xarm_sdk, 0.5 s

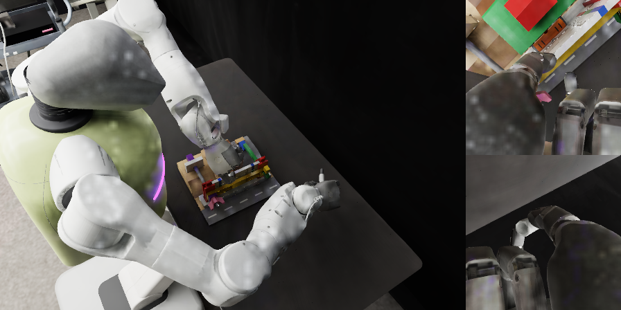R 617 -237 84, 41 47 -78, -76 66 0, 14, tips -39 -82 196, -36 -101 195, -20 -74 103, 1 -77 96, 20 -84 87. L 365 -70 148, 49 15 -86, 4 -99 -15, 21, tips -44 78 198, -41 106 197, -20 74 102, 0 76 96, 18 82 86. Camera 68 -598 1023, 30 52 -80, 86 -50 0
right.set_servo_cartesian([616.6, -237.5, 83.8, -179.9, 38.6, -130.9])
right.set_gripper_position(121)
right.move_thumb(-38.6, -81.8, 196.0)
right.move_index(-35.7, -101.5, 195.0)
right.move_middle(-19.7, -74.3, 102.9)
right.move_ring(0.9, -77.1, 96.3)
right.move_little(20.2, -84.0, 86.6)
left.set_servo_cartesian([365.4, -70.0, 147.6, -169.7, -29.6, -2.8])
left.set_gripper_position(184)
left.move_thumb(-43.7, 77.8, 197.5)
left.move_index(-41.0, 105.8, 196.9)
left.move_middle(-19.6, 73.8, 101.7)
left.move_ring(0.2, 75.8, 96.3)
left.move_little(17.6, 81.9, 86.2)

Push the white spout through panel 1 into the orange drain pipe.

right.set_servo_cartesian([493.6, -195.6, 43.6, -179.8, 41.6, -109.3])
right.set_gripper_position(0)
left.set_servo_cartesian([365.4, -70.0, 147.6, -169.8, -29.7, -2.8])
left.set_gripper_position(209)
left.move_thumb(-43.7, 78.0, 197.4)
left.move_index(-40.9, 105.6, 196.8)
